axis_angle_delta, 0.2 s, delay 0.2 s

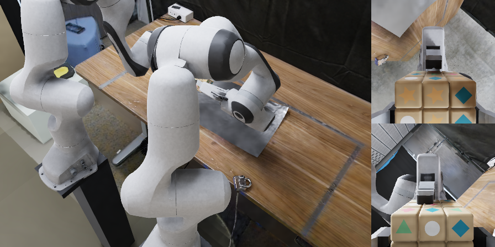R 449 19 215, 1 100 1, 71 0 -71, 67. L 444 40 221, 0 -100 0, 71 0 70, 56. Camera -262 -508 1035, 49 42 -76, 65 -76 0

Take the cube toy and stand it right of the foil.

right position: 0.1 0.2 -0.1; rotation: -0.69 0.71 -0.10 0.4; gripper: 5.0
left position: 0.0 0.1 0.0; rotation: -0.69 -0.01 0.73 0.2; gripper: 4.9
